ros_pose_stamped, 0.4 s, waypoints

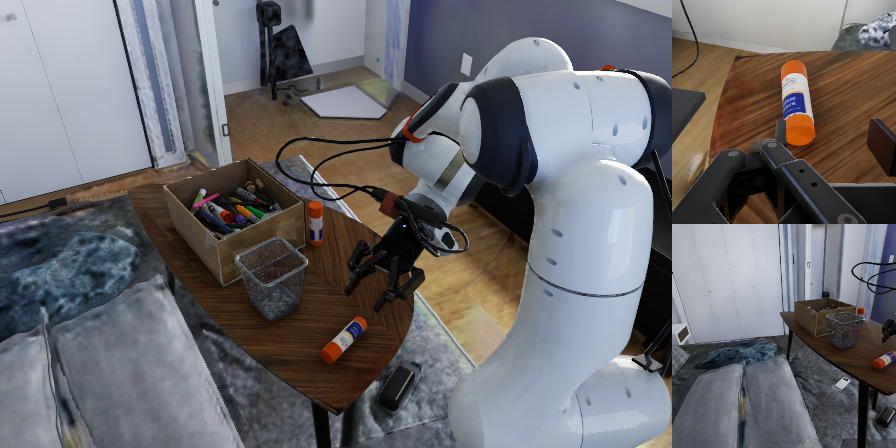R 367 -7 41, -24 90 -37, 97 25 -2, 60. Camera -141 433 739, 63 -47 -62, -59 -80 1
pose: {position: {x: 0.3669, y: -0.0066, z: 0.0411}, orientation: {x: -0.513, y: -0.650, z: -0.336, w: 0.449}}
gripper: {position: 0.0601}

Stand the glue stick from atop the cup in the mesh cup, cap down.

pose: {position: {x: 0.3521, y: -0.0131, z: 0.0451}, orientation: {x: -0.501, y: -0.650, z: -0.348, w: 0.453}}
gripper: {position: 0.0596}
